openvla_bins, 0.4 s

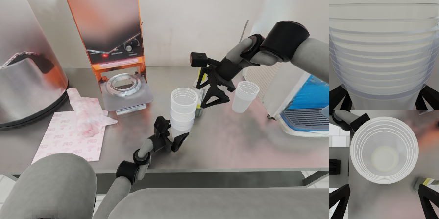R 119 -46 516, -51 61 61, -1 -71 70, 89. L 62 73 638, 82 -41 39, 57 60 -56, 72. Base. Camera 575, 0 -69 -72

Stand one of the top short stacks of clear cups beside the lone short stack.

125 129 129 128 128 128 253 128 128 128 128 128 128 191 128 128 128
